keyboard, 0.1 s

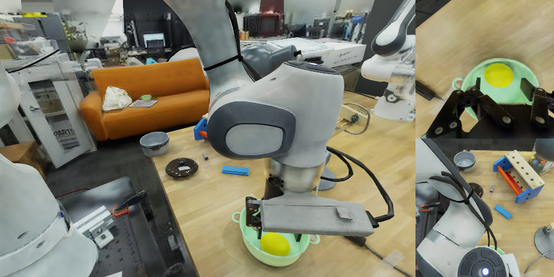R 129 390 255, 0 100 0, -99 0 11, 74. Camera 455, -3 49 87, 100 5 0

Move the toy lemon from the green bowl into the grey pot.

> f4
